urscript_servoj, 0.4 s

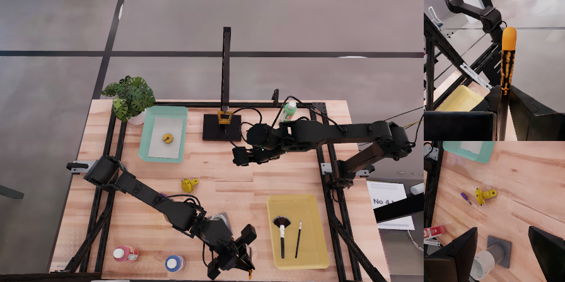R joints -1 84 76 -46 0 70, 7 -73 233, 2 59 -81, 33 -77 -55, 49. L joints -26 123 94 6 9 31, -309 -88 210, -55 -75 -37, -61 66 -43, 7. Camera -296 12 1025, 43 2 -90, 1 -100 -1
servoj([-0.0102, 1.4737, 1.3253, -0.7968, 0.0056, 1.2269]) # right
rq_move(99) # right
servoj([-0.4454, 2.1545, 1.6473, 0.1043, 0.1552, 0.5371]) # left
rq_move(231) # left

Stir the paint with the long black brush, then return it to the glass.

rq_move(95) # right
servoj([-0.4431, 2.1422, 1.6806, 0.0590, 0.1565, 0.5388]) # left
rq_move(255) # left
